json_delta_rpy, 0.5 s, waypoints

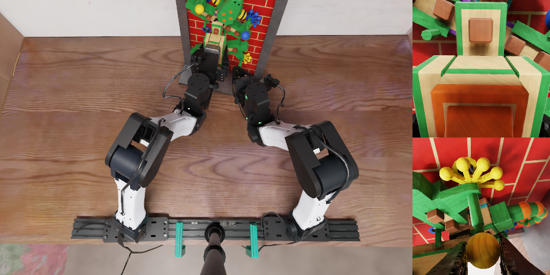R 488 -76 147, 95 24 -21, -20 -5 -98, 23. L 524 0 226, 96 -25 10, -25 -97 0, 63. Camera 0 21 873, 34 1 -94, 0 -100 -1

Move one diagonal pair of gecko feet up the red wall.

{"right": {"position": {"x": 18.1, "y": -9.2, "z": 6.4}, "rotation": {"roll": -0.1, "pitch": 0.3, "yaw": 0.0}, "grip": 0.13}, "left": {"position": {"x": -0.8, "y": -0.5, "z": -0.5}, "rotation": {"roll": -0.2, "pitch": 0.3, "yaw": -0.1}, "grip": 0.54}}
